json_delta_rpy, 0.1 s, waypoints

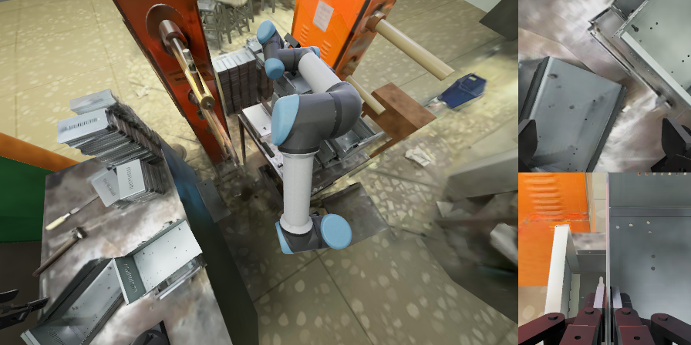R 738 -777 247, -5 -65 -76, -100 7 1, 3. L 328 410 326, 0 -2 -100, -66 -75 1, 85. Camera 151 -182 792, 31 -20 -93, -53 -85 0

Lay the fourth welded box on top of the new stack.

{"right": {"position": {"x": -0.4, "y": -0.3, "z": -4.0}, "rotation": {"roll": -0.1, "pitch": 0.0, "yaw": 0.1}, "grip": 0.00}, "left": {"position": {"x": 0.0, "y": 0.0, "z": -0.1}}}
